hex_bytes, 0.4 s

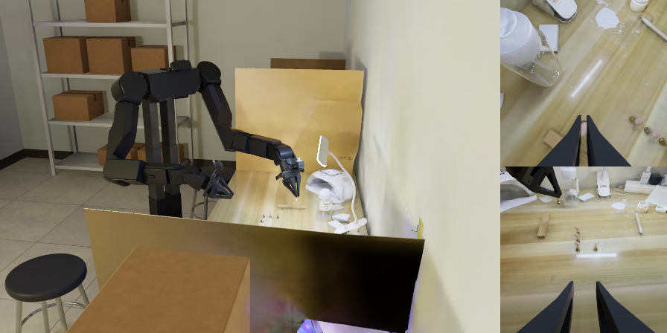R -78 707 1619, 89 42 -17, -20 1 -98, 23. L 181 711 1640, 29 78 -56, -89 1 -46, 5. Camera 797, 0 34 94, 100 0 0

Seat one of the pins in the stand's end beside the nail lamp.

800800800800800800C376DD5C47EB8E37C6705FFF
